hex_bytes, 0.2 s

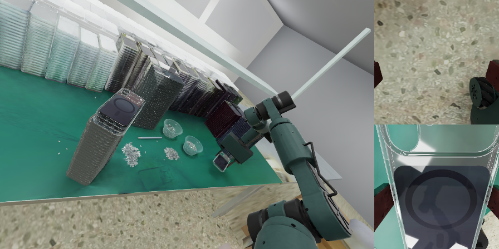R 555 475 693, 0 100 1, 84 1 -54, 75. L -225 890 -385, -19 97 13, 62 1 79, 86. Base. Head -60 52. Camera 551, 31 47 83, 83 -56 0

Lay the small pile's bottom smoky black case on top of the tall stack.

6AF74D5DF7E680A7CE997804803802800800800000800800800800800
